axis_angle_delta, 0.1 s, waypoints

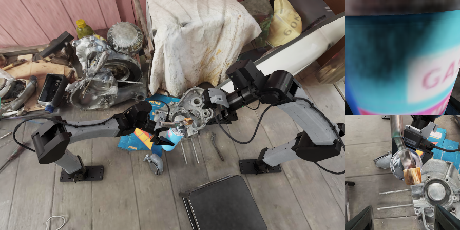R 124 -127 353, -8 68 -72, 99 10 -2, 59. L 113 -9 168, -33 -88 -34, -94 29 17, 66. Camera -156 15 936, 44 -3 -90, -4 -100 1

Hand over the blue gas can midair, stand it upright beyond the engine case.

right position: -1.8 1.4 0.9; rotation: 0.32 -0.04 0.95 7.3; gripper: 5.4
left position: -3.0 -2.4 2.3; rotation: -0.36 0.03 -0.93 12.2; gripper: 2.5
